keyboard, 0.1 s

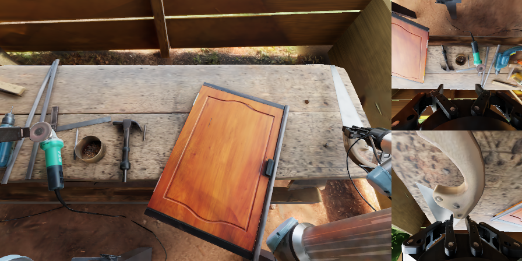R 637 718 362, -3 75 67, -100 -1 -3, 35. L -422 391 189, 1 87 49, -100 2 -1, 88. Camera 814, 0 90 44, 100 0 0

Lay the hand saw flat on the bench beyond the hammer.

R> x35
